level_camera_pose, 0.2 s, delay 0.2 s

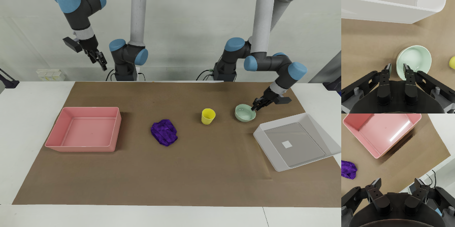R -362 497 636, -1 100 1, -77 -1 64, 85. L 521 734 541, -23 97 -6, -94 -24 -24, 32. Camera 798, 0 83 56, 100 0 0
R409624409499600501423499564085 L630684385477597494406476476032

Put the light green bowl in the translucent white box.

L629692385478597494406477476022
